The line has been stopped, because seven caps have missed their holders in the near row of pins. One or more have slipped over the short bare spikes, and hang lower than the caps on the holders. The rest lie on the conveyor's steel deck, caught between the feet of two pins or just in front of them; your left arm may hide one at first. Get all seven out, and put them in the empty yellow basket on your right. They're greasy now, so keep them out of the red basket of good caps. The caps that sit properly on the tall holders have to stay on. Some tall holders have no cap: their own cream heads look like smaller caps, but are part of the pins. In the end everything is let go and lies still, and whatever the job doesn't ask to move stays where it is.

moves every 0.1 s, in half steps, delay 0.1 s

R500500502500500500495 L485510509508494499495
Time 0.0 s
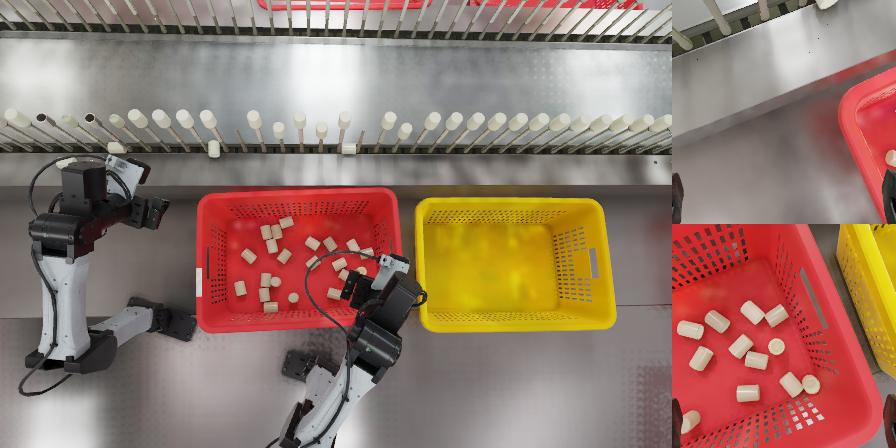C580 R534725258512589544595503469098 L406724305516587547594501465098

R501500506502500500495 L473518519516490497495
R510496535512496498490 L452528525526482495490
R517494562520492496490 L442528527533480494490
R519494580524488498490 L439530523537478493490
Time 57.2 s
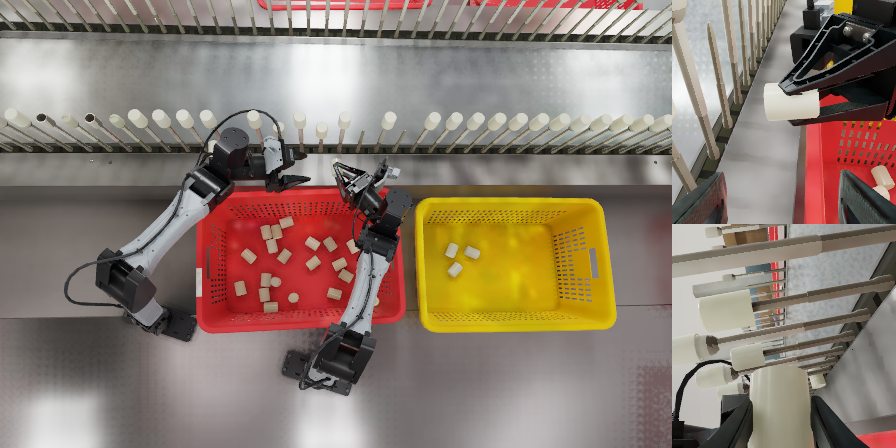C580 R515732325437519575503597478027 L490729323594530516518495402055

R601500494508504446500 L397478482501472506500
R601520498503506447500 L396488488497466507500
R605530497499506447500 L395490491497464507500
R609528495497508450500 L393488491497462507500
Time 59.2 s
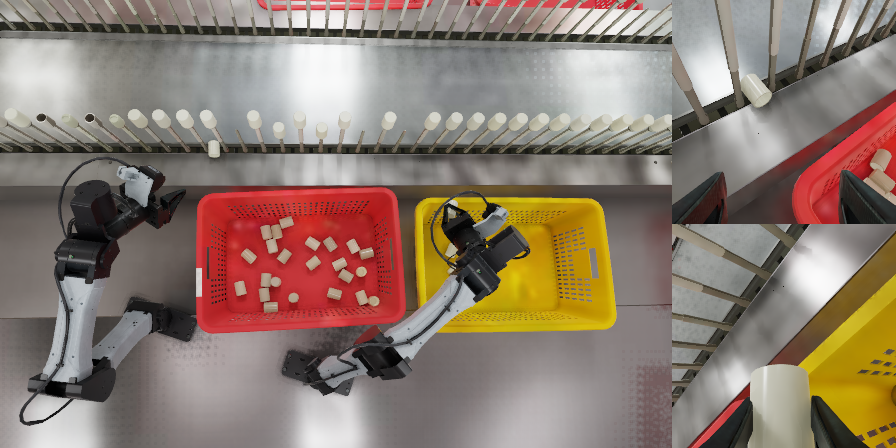C580 R582735300488560579564566460027 L417726311546557568586492449055

R581546445495504483500 L403486483502468512500
R581550445492504481500 L403478483504470513500
R580562447489506482500 L403476483505470515500
R578570447487506482500 L405476481505472515500
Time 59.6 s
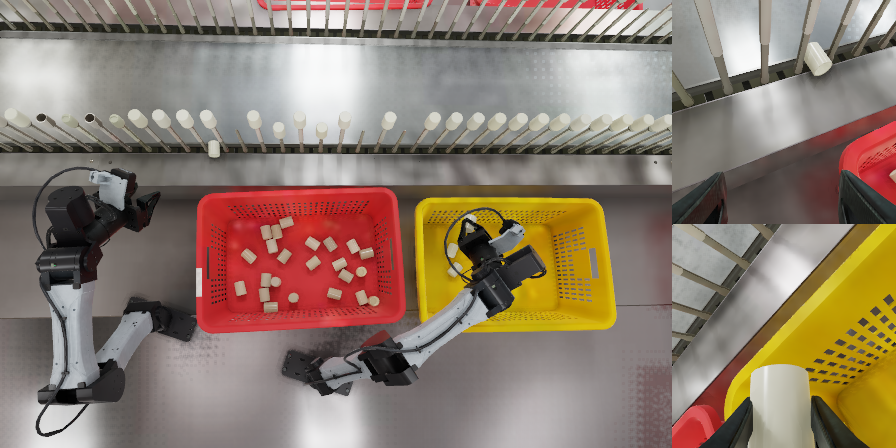C580 R595739291498562578569558456027 L400727308529564572595493468055

R572580448481506483500 L418480482504476513500
R566594447477506486500 L430480482506480513500
R562608450472506489500 L448480485506486513500
R558616451470506489500 L459482487506488511500
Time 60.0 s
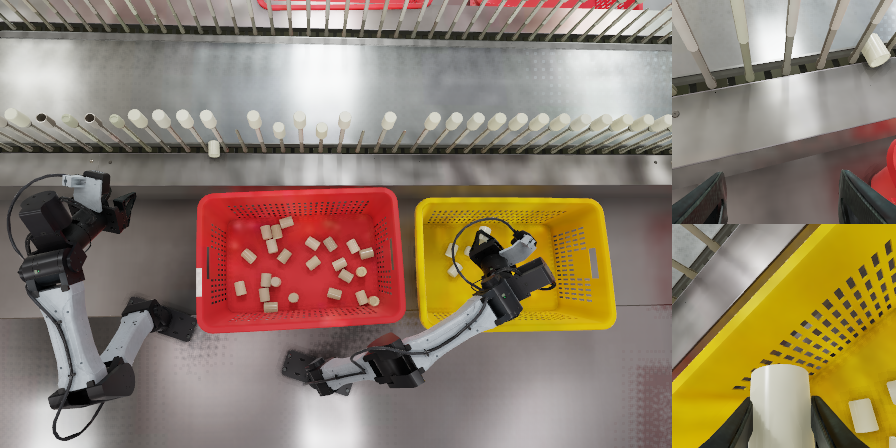C580 R604744286506566575572548451027 L390727307518566573598496480055

R554622452468506492500 L470482489506492509500
R548624453466506492500 L476484490506494509500
R544626453464508492500 L484484491505496507500
R542628452462508493500 L488486492505498507500
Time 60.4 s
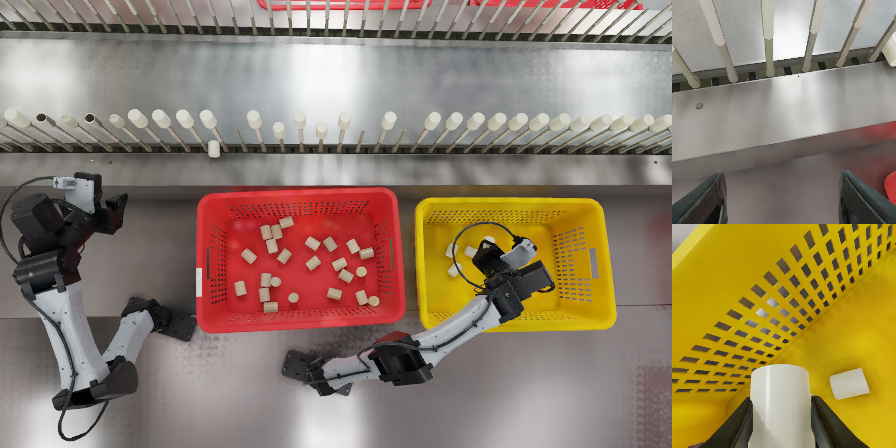C580 R613758281515576564574534442027 L386726306513566574599498484055

R540628450462508493500 L488486492505498505500
R538628450462508493500 L491486494507498505500
R525602459471506497500 L491486494507498505500
R521598460471506499500 L495488495505500505500
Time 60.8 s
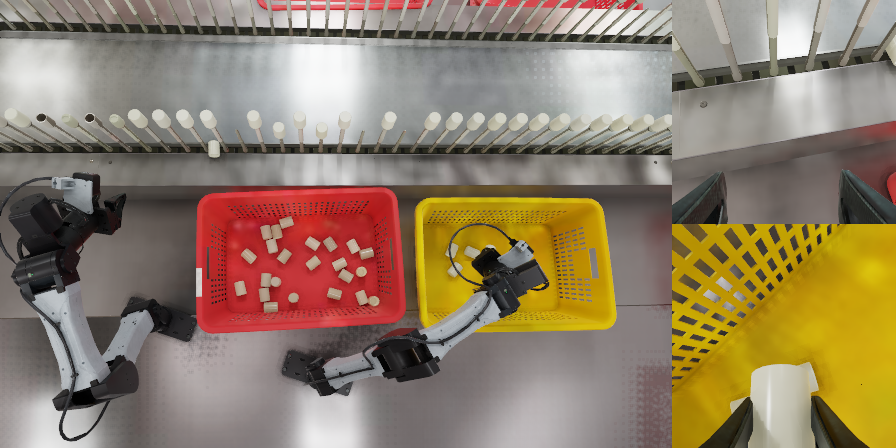C580 R618771277522583551574520436027 L386725306512566574599499484055

R520592462473504499500 L497490494505500503500
R520594462473504499500 L498494498
R508584468478502502500
R506578468480502504500
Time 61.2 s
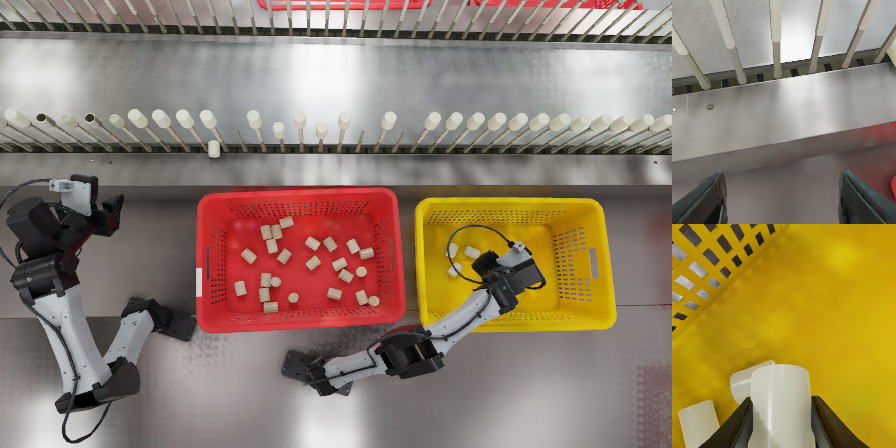C580 R622778274526586543573512433027 L385724305511565575599501484055

R505570473482502503500
R506570475484502503500
R504570475485502505500
R499568474485502505500
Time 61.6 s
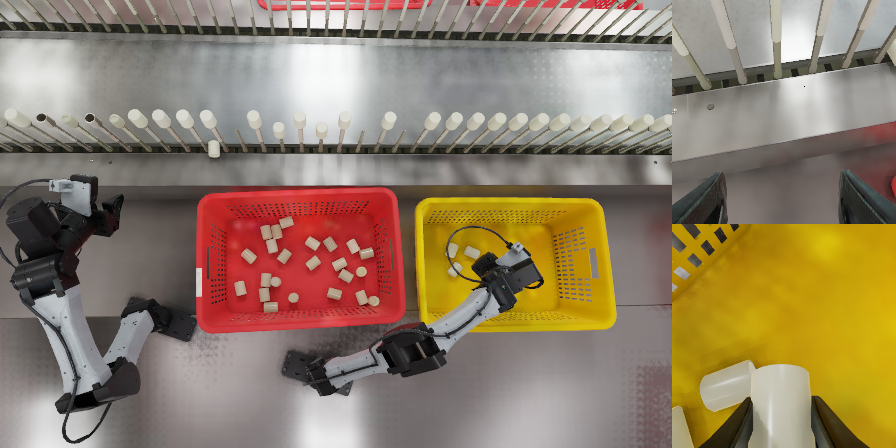C580 R624781273529587540573507432027 L385724305511565575599501484055

R499566474485502505500
R500564476485502505500
R500566476485502505500
R498562478487500506500
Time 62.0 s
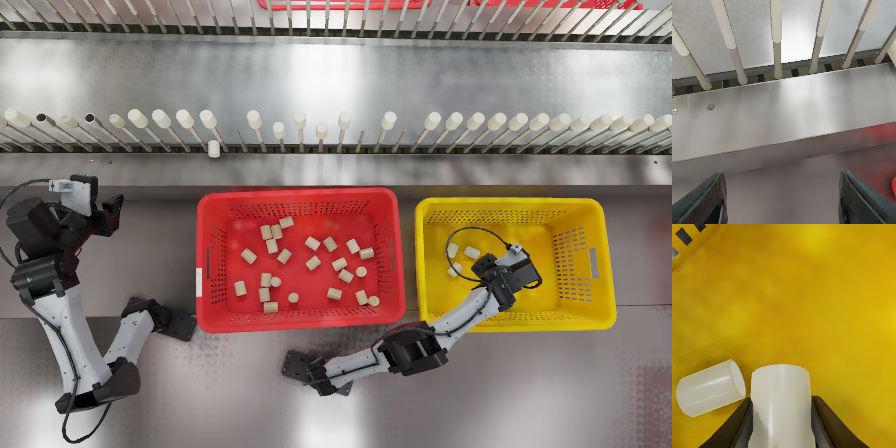C580 R625784271530588536572504430027 L385724305511565575599501484055

R496554478489500506500
R494548481491500508500
R492544481493500507500
R493544483493500507500
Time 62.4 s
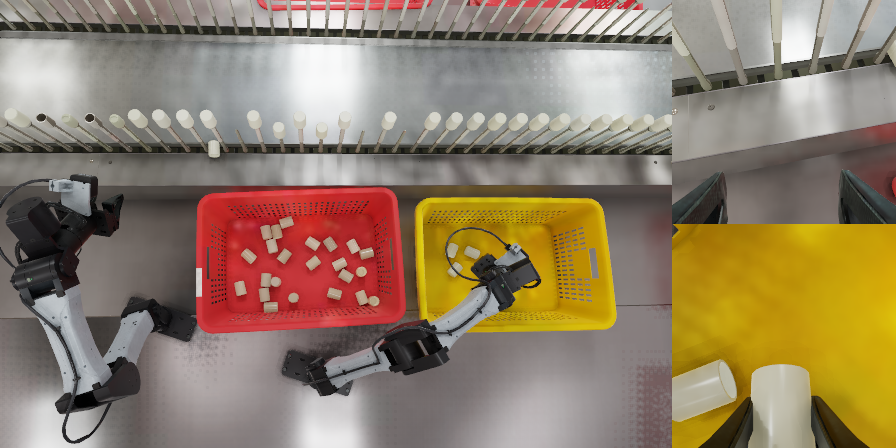C580 R625786271530589534572503430027 L385724305511565575599501484055

R493544483493500507500
R491540485493500505500
R494528489497500505500
R499512494
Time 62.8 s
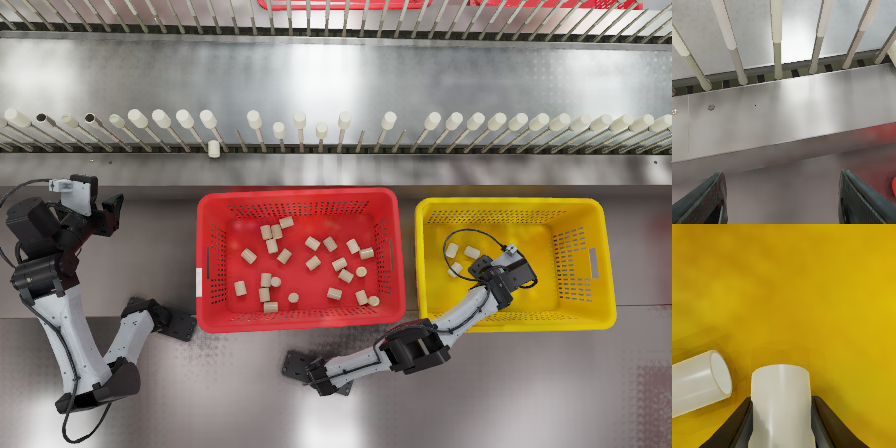C580 R624791269527591532572503431027 L385724305511565575599501484055

hold
R504496497
R504496497
R504498497
R502498498
hold
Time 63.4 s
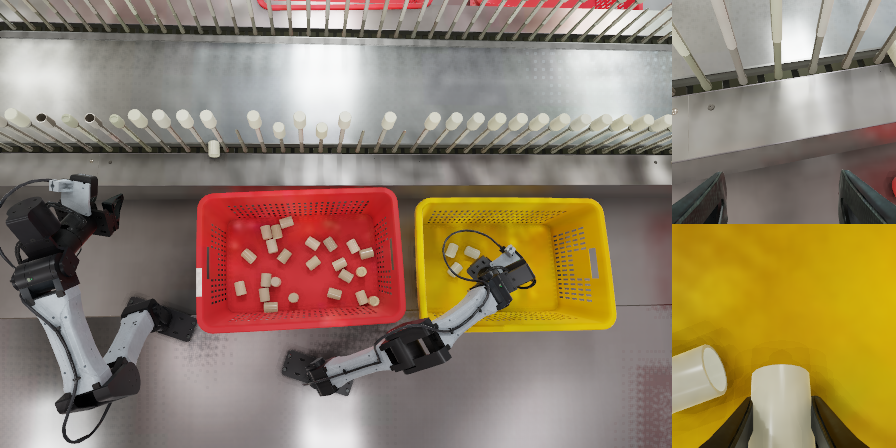C580 R624791269528591532572503430027 L385724305511565575599501484055

hold
hold
hold
R500498500500500500521
R500496500500500500521
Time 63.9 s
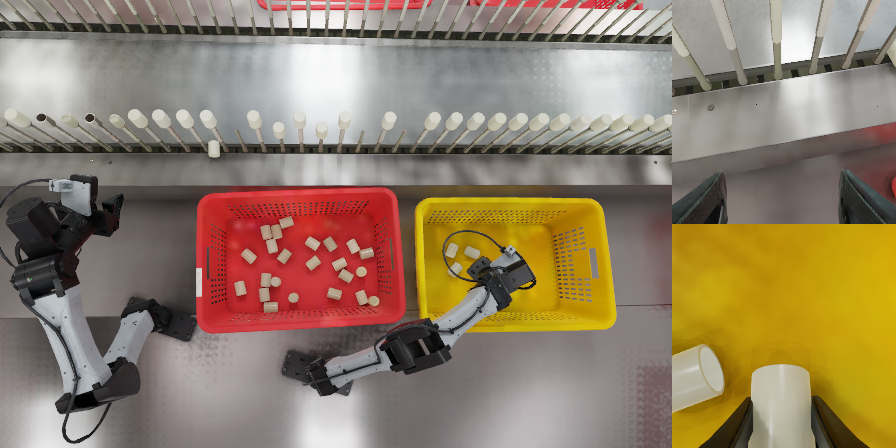C580 R624791269528591532572503430035 L385724305511565575599501484055

R500496500500500500512
R500496502
R500496502
R500496500
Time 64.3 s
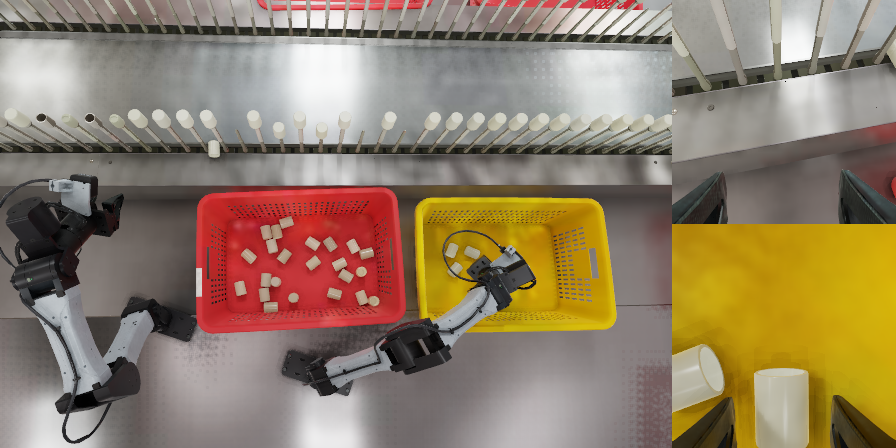C580 R624791269527591532572503430047 L385724305511565575599501484055

R500496502
R500496502
R500496502
R502496502
R502496502
R502494502
R502494502
R502496502
R502496502
R501488504
R497482505502498498500
R486458511505496495500
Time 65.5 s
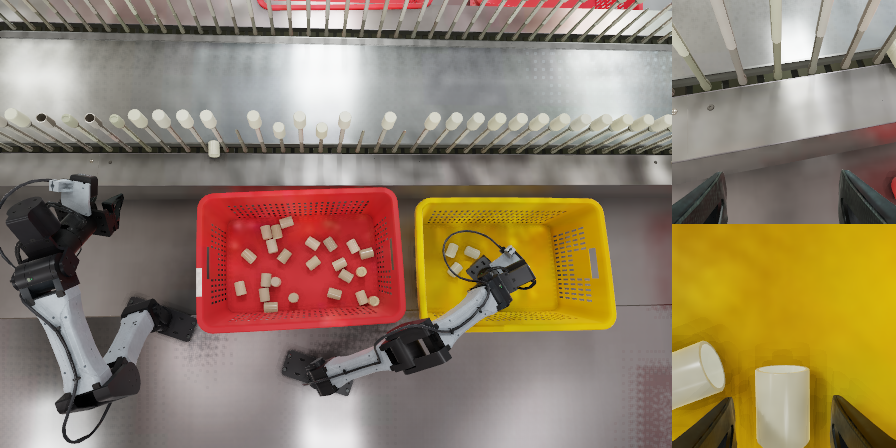C580 R624791269527591531572503430047 L385724305511565575599501484055

R473432517507494495500
R463408521509492494500
R456388524511492494500
R451382533515490491500
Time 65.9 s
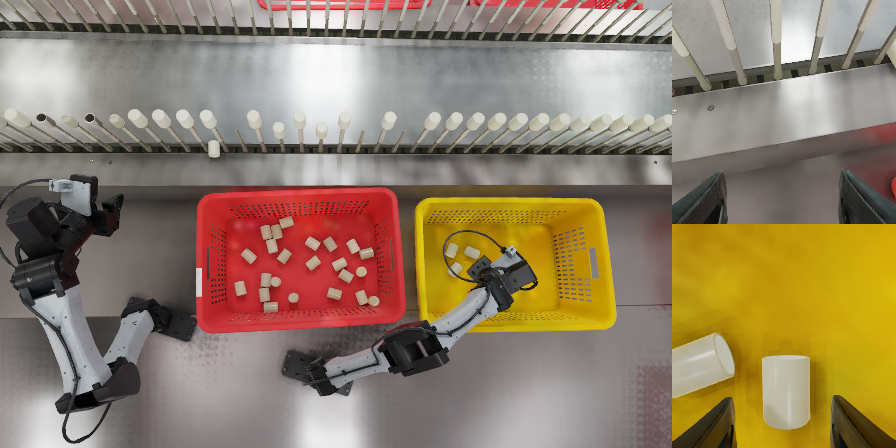C580 R622786268527591532572503431047 L385724305511565575599501484055

R448386538515488491500
R446390536515488493500
R445394532513488496500
R447392534515490493500
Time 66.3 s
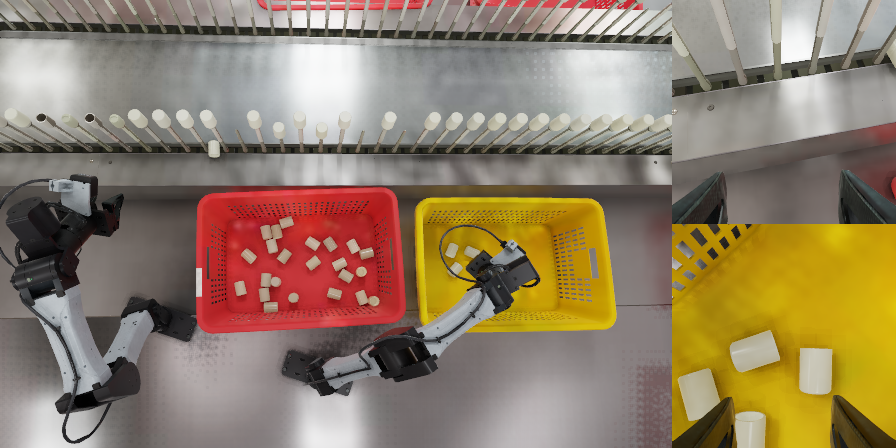C580 R615771272527589537575505434047 L385724305511565575599501484055

R452384537517490491500
R446380540519488491500
R442380541520488488500
R435388542521488490500
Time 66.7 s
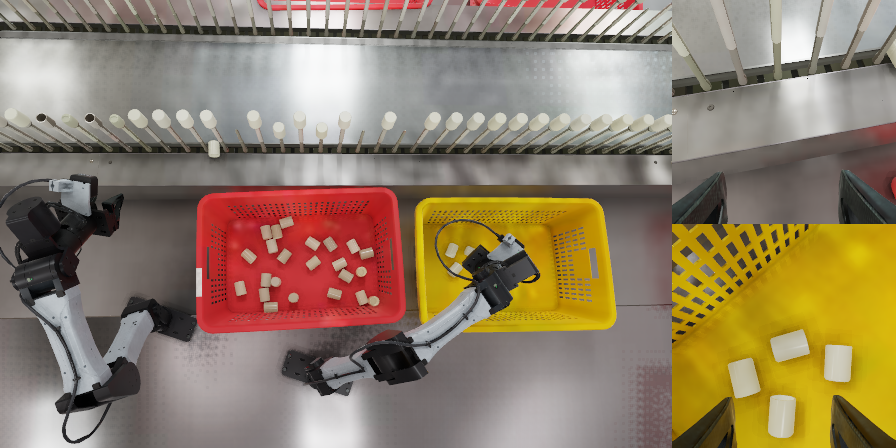C580 R609759276527586542579506439047 L385724305511565575599501484055

R429394543521488492500
R420406543521486492500
R416414544521486492500
R408430541521486494500
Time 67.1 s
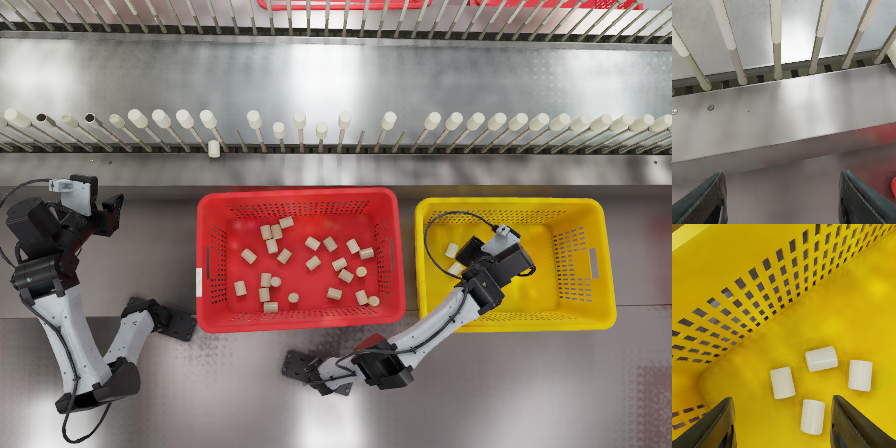C580 R600746282529581551583506444047 L385724305511565575599501484055

R406446541520486496500
R402462540518484499500
R402470540516484499500
R400474541516484499500
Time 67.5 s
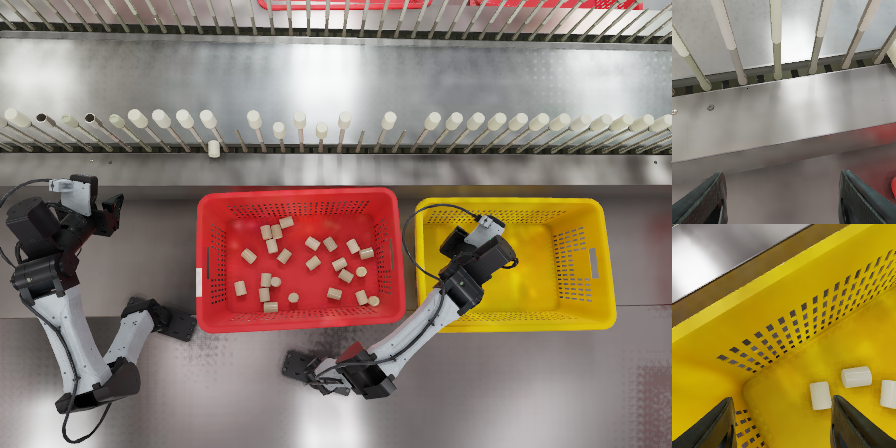C580 R590739288528576559587507450047 L385724305511565575599501484055

R399474539518484499500
R399474537518486501500
R399476535518486501500
R399476535516486501500
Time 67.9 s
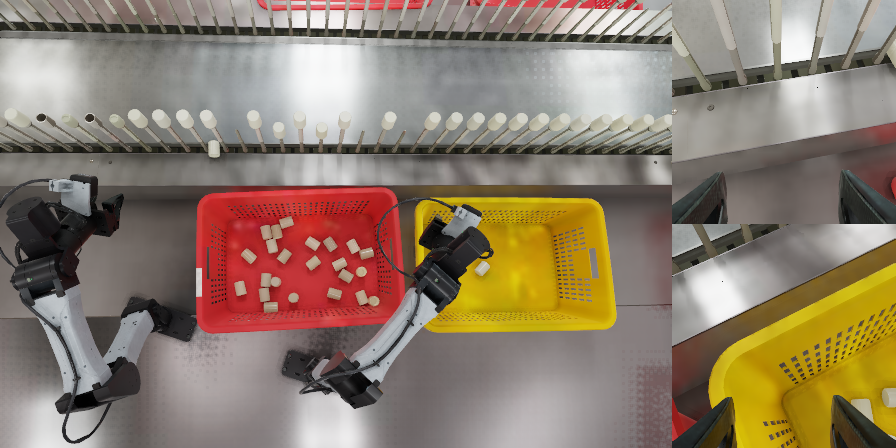C580 R575735296525568569591508459047 L385724305511565575599501484055

R401480534516486499500
R402480534516486499500
R404482530516486499500
R407482527514488498500
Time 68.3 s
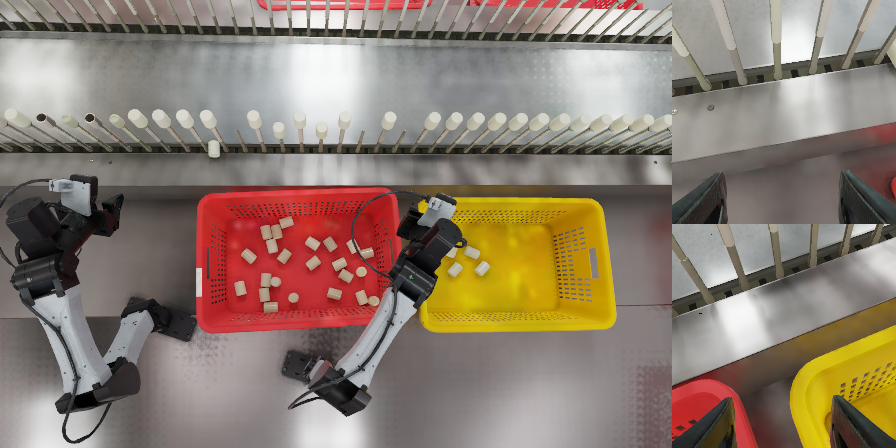C580 R560732303519561577595509469047 L385724305511565575599501484055

R407484527514488498500
R409484527514490498500
R411486526514490498500
R413486524514490498500
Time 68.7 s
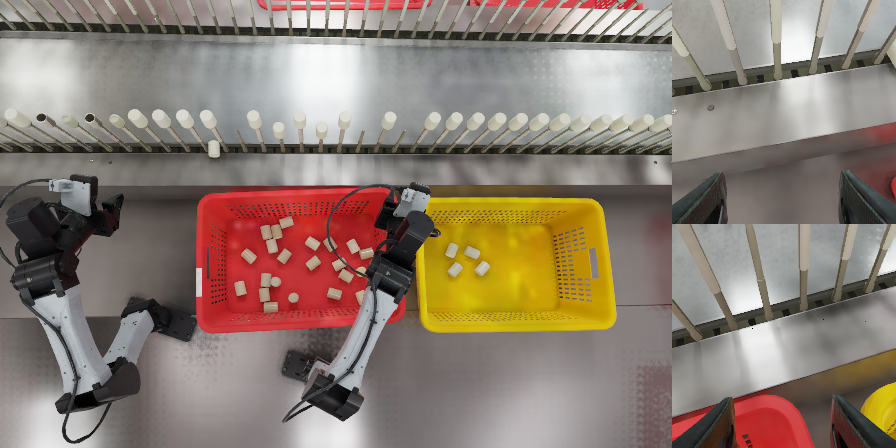C580 R548729309515555582597508477047 L385724305511565575599501484055

R413484524514490498500
R413484522514490498500
R413484524514490498500
R414486522514492498500
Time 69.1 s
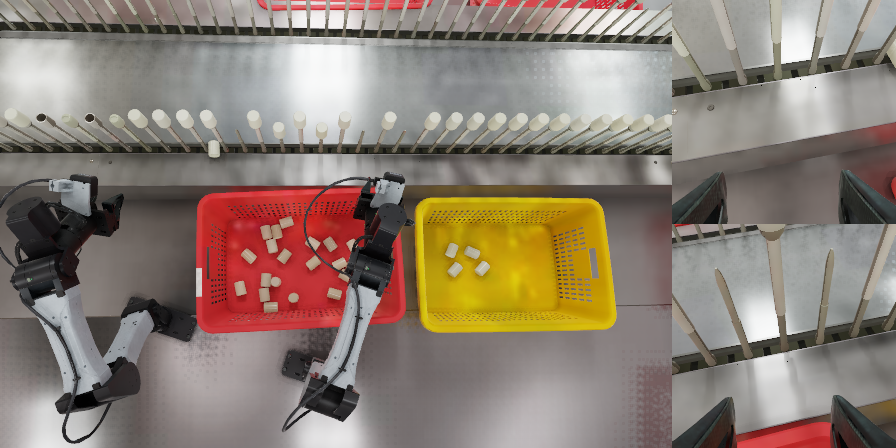C580 R533726317509547588599506487047 L385724305511565575599501484055

R416486521514492498500
R416488521511492496500
R419488523511490496500
R420494529511490496500
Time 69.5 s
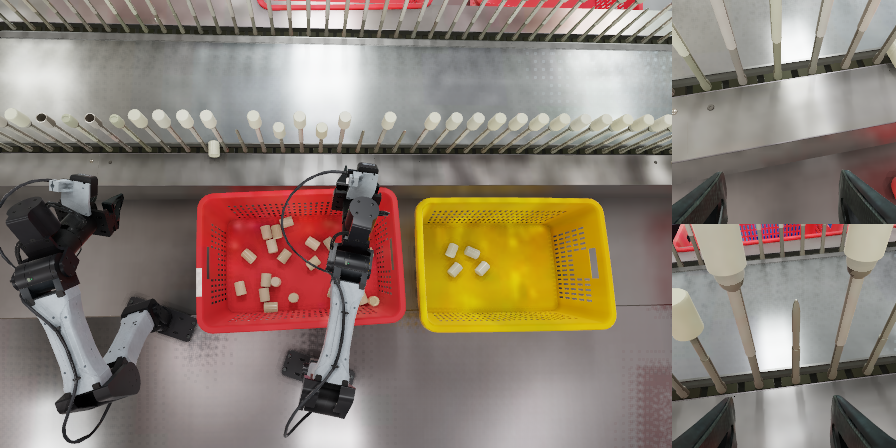C580 R521722322504539592600504494047 L385724305511565575599501484055

R423500534509490496500
R448514526504496499500
R459522532502498500500
R466514537504498499500
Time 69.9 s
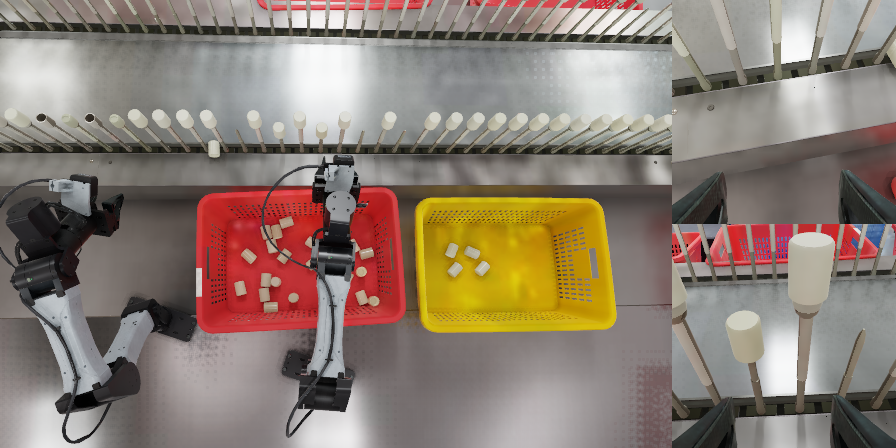C580 R510721327499533594600502500047 L385724305511565575599501484055

R463512541
R471504530504498499500
R478494526506500501500
R484490523506500501500
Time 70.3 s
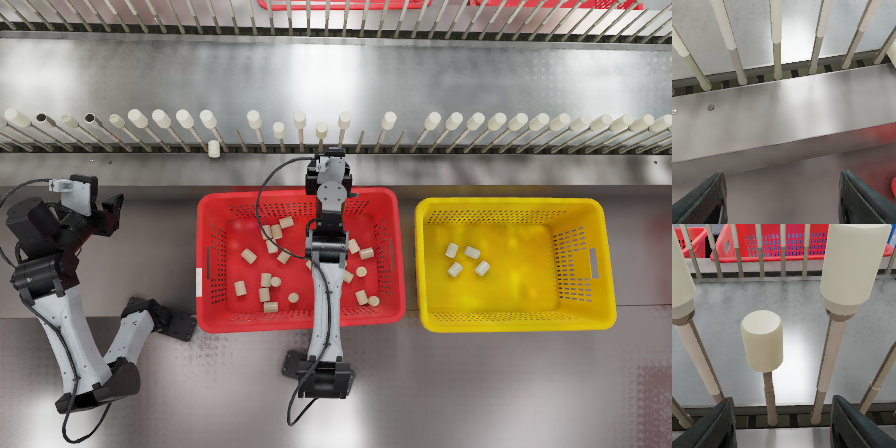C580 R506724333498534594600501502047 L385724305511565575599501484055

R483496528
R482502524
R482500522
R484496521
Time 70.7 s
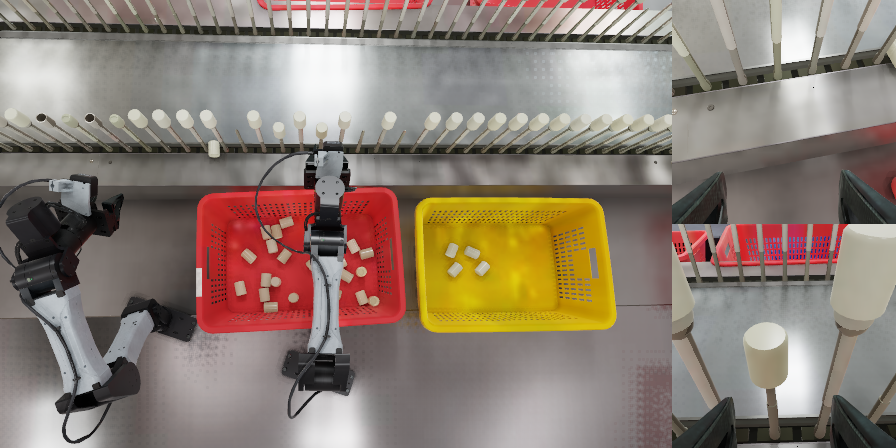C580 R505725336498534594600501502047 L385724305511565575599501484055

R484494521506500501500
R484496521
R484498515
R487496508
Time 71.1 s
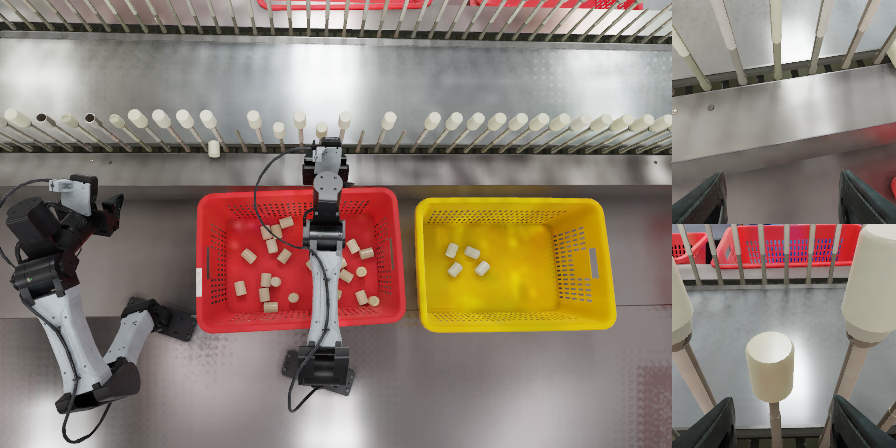C580 R504726339498533594600500502047 L385724305511565575599501484055

R489492504
R489490504
R489490504
R489490504
R491492504
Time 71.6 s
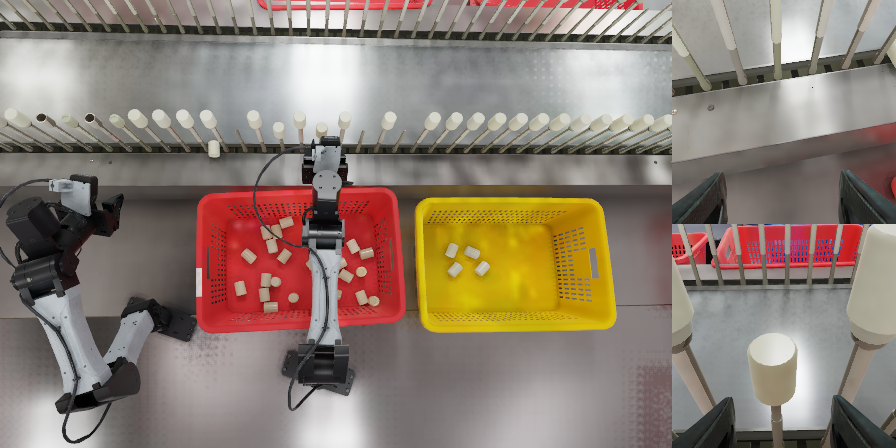C580 R504725339497532595600500503047 L385724305511565575599501484055

R494496503
hold
hold
hold
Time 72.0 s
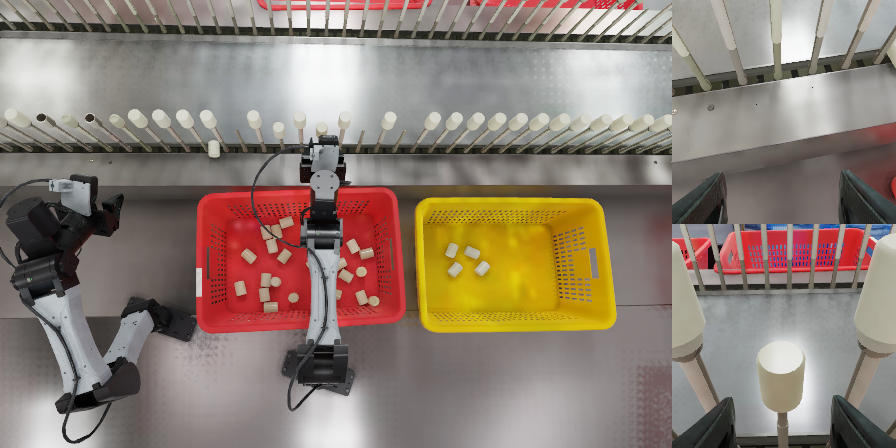C580 R503724339498531595600501502047 L385724305511565575599501484055

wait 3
R499502504
R498504511
R498510523
R499514527
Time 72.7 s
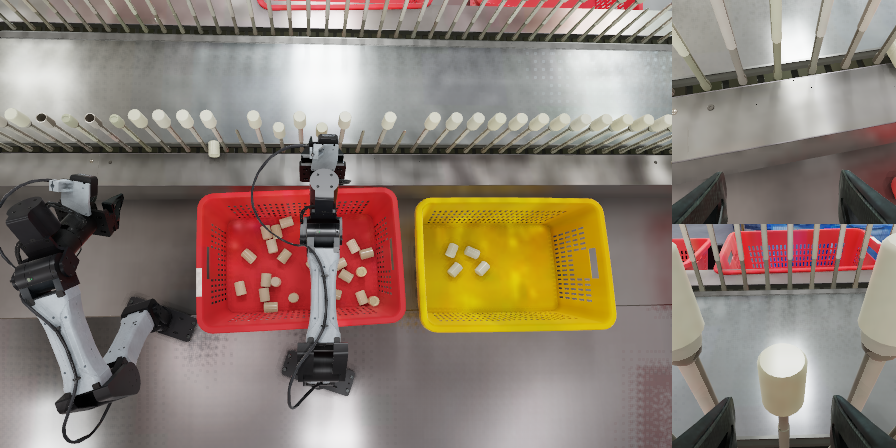C580 R503725341497531595600501502047 L385724305511565575599501484055

R501516526
R501510516
R500504512
R500502512
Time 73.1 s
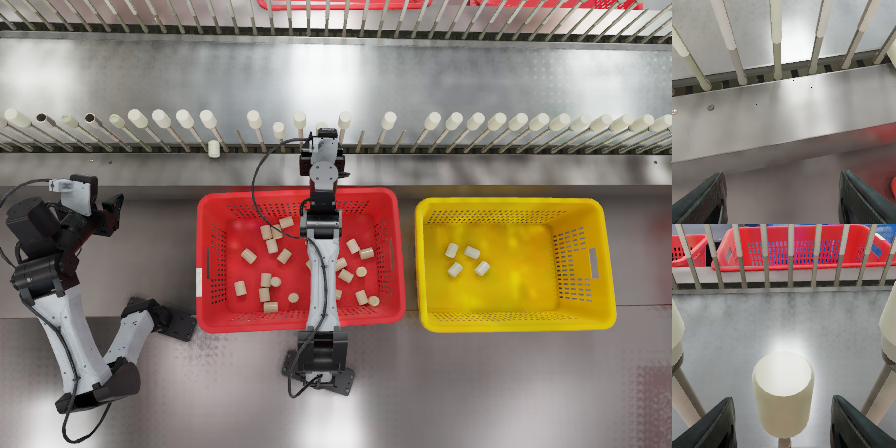C580 R503728345497532595600501502047 L385724305511565575599501484056

R501504514
R501510516
R499510516
R500508512
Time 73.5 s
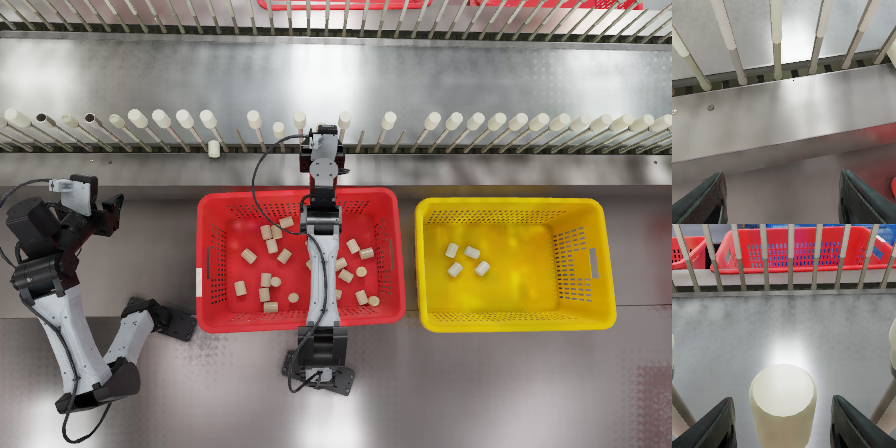C580 R503728347497531595600501502047 L385724305511565575599501484056

R499502506
hold
hold
hold
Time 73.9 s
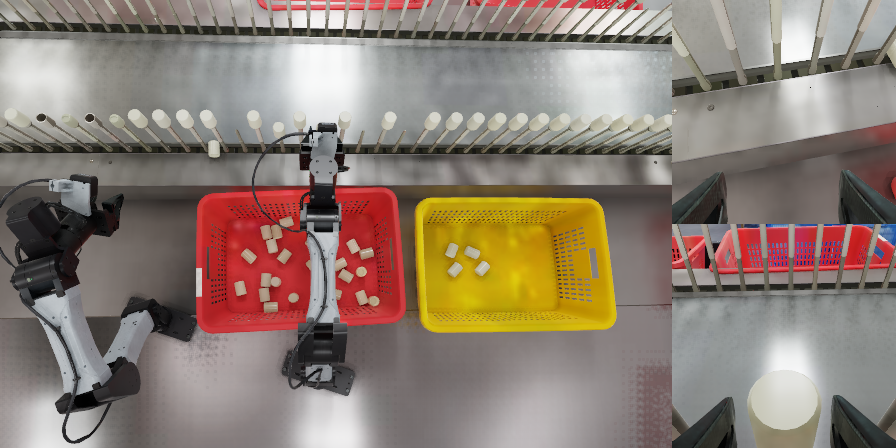C580 R503729348497531595600501502047 L385724305511565575599501484056

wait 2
R500502500500500500495
R500502500500500500495
R500502500500500500490
R500502500500500500490
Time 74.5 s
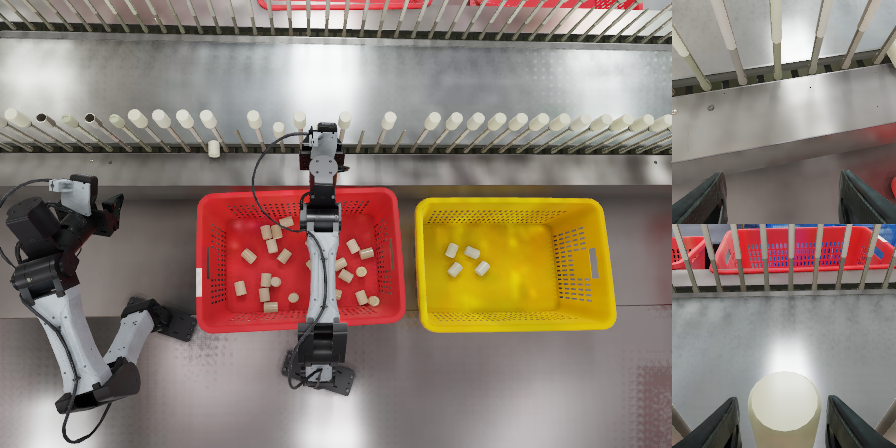C580 R503728348498531595600501502039 L385724305511565575599501484056

R500502500500500500490
R500502500500500500490
R500502500498500500490
R500502498498500500490
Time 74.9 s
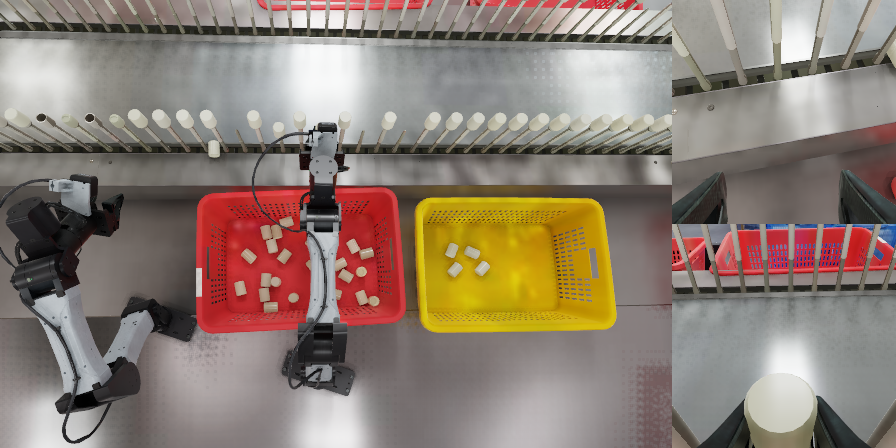C580 R503728348498531595600501502027 L385724305511565575599501484056

R500502500500500500490
R500502500498500500495
R500498498498500500495
R500492500500500500495
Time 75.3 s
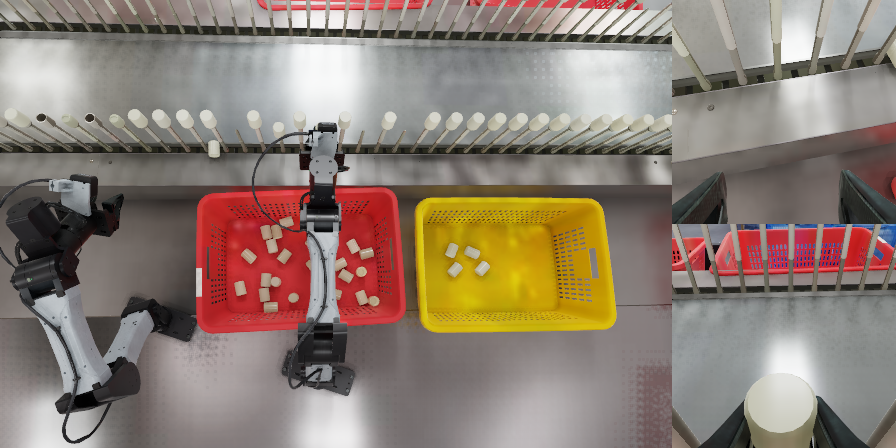C580 R503728348498531595600501502027 L385724305511565575599501484056

R500470500500500500505
R500448500
R502430498
R501422494
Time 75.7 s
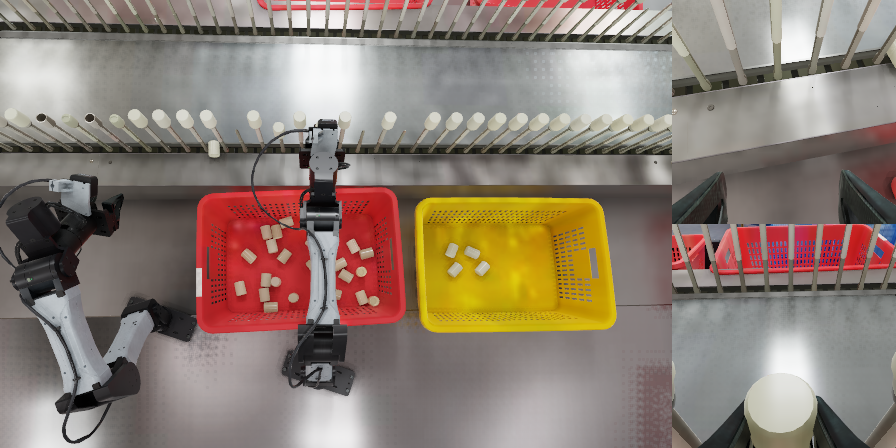C580 R503723348498532595600501502027 L385724305511565575599501484056

R502446467
R505470440
R513486416
R523474400502502500500
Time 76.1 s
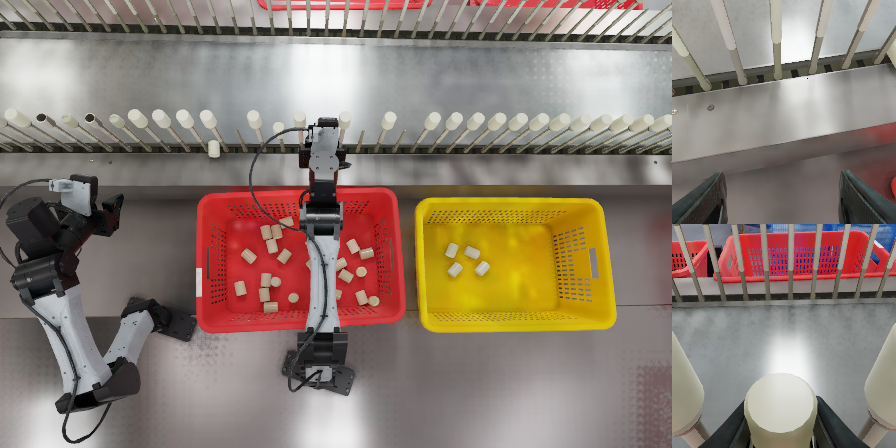C580 R503721343498535594600501502027 L385724305511565575599501484056

R548472416502506502500
R570484437500510502500
R592508459494512503500
R596528470489512506500
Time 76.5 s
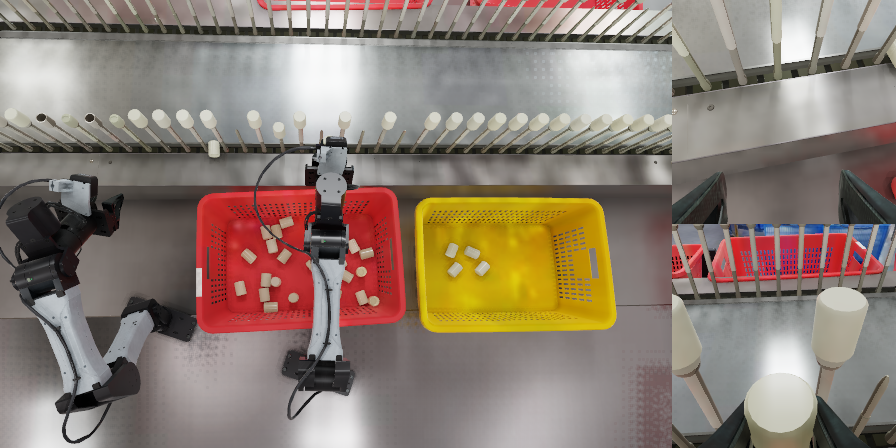C580 R509716335501533595600501498027 L385724305511565575599501484056

R591530475487510506500
R587528478489510506500
R586526482489510506500
R587526486491510506500
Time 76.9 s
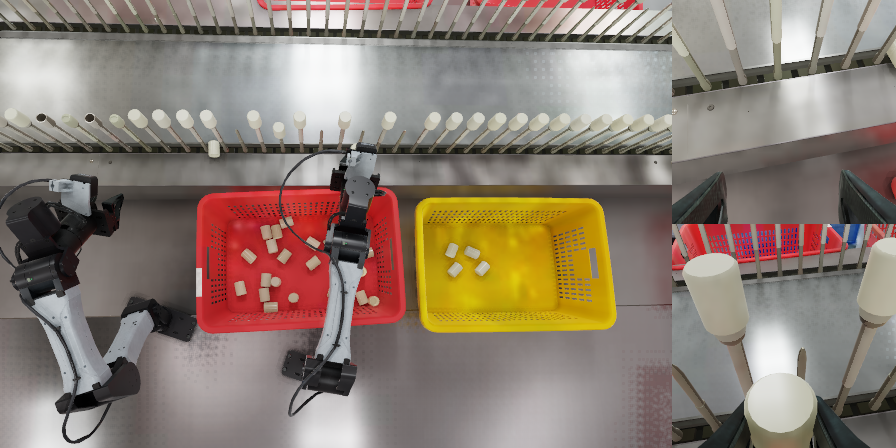C580 R526720331509539591599504489027 L385724305511565575599501484056

R588526490491510506500
R590520490491510506500
R589512486493510505500
R589508484495510505500
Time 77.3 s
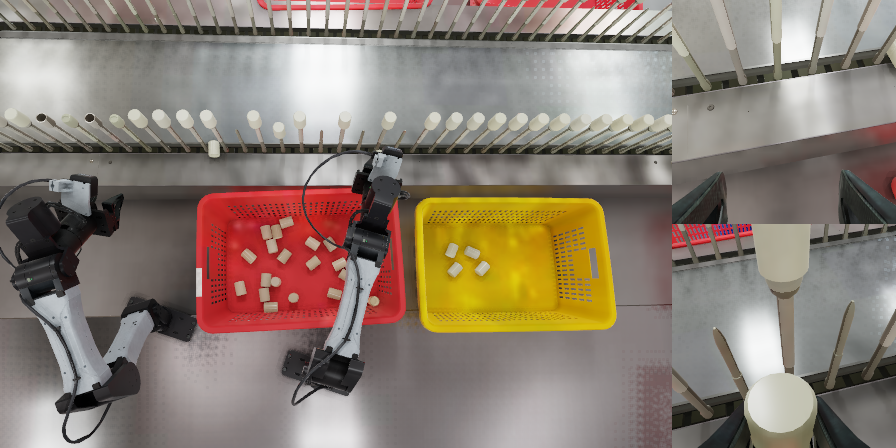C580 R540726330515546588598506480027 L385724305511565575599501484056

R588510480495510505500
R588512480494510503500
R587514476494510503500
R586514472494510503500
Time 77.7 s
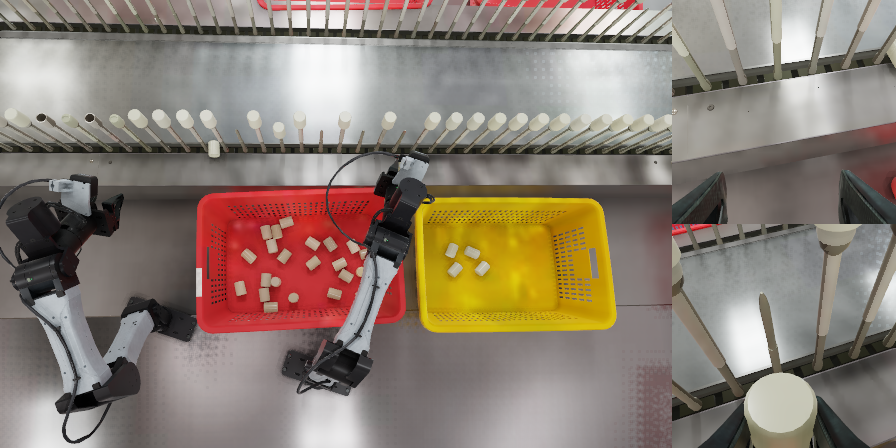C580 R553728327520549585596508473027 L385724305511565575599501484056

R586514468494510503500
R585512466494510501500
R585512464494508501500
R585510462494508501500
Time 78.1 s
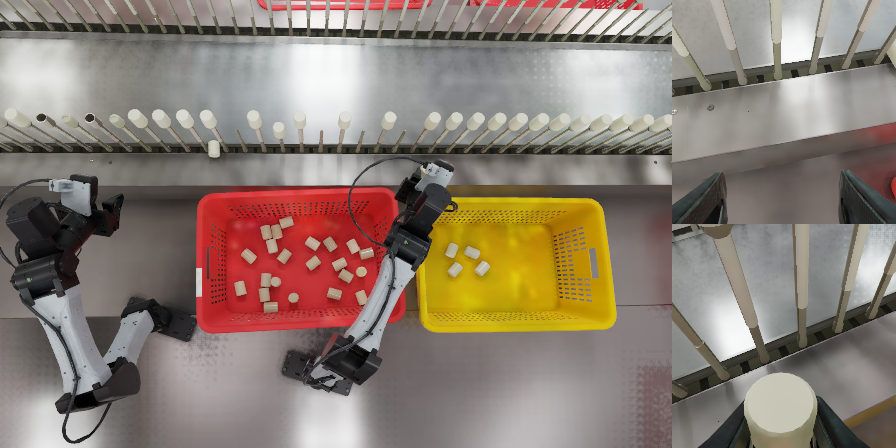C580 R566732323526553581593509464027 L385724305511565575599501484056

R584510458496508501500
R581510455496508499500
R579512453496508499500
R579512453496508499500
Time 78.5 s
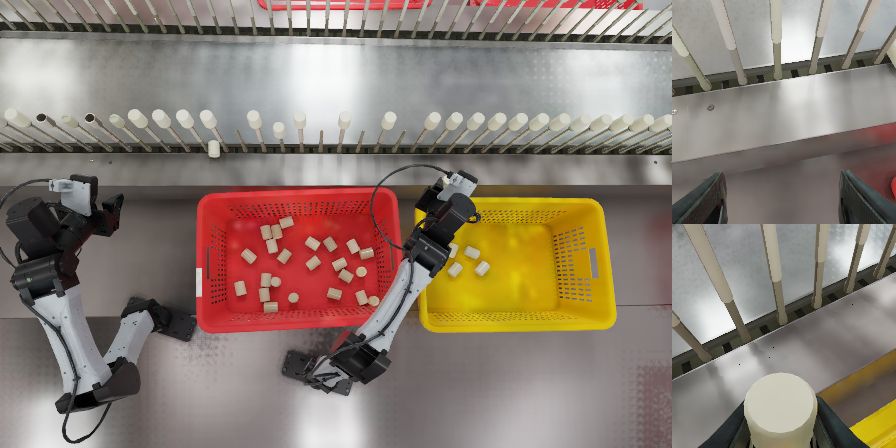C580 R581735316532556576589509456027 L385724305511565575599501484056

R579512453496508501500
R581512453494508501500
R581512453494508501500
R581512453496508499500
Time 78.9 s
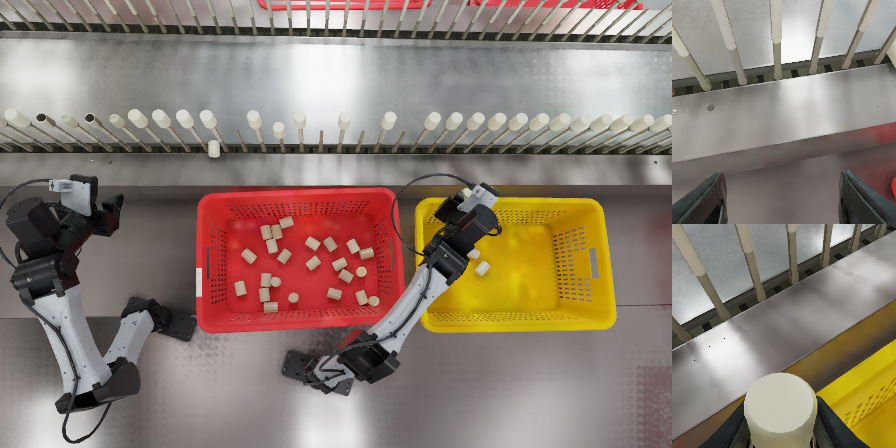C580 R594738309537559572585509449027 L385724305511565575599501484056

R577518454496508499500
R575522452494508501500
R573532452492508503500
R573538454492508503500
